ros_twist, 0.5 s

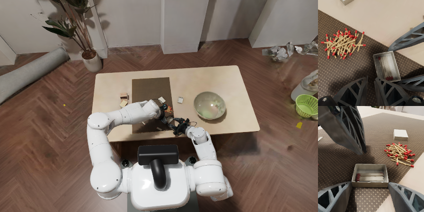R 453 -98 9, 63 62 -47, 70 -72 0, 49. L 474 -46 43, 23 -38 -90, -84 -54 1, 9. Camera -118 -1 1262, 49 -1 -87, -3 -100 -1

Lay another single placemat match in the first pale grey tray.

right_twist: {linear: {x: 0.000, y: 0.000, z: 0.000}, angular: {x: 0.00, y: 0.00, z: 0.00}}
right_gripper: {position: 0.047}
left_twist: {linear: {x: 0.027, y: 0.081, z: -0.002}, angular: {x: 0.01, y: -0.01, z: -0.35}}
left_gripper: {position: 0.009}
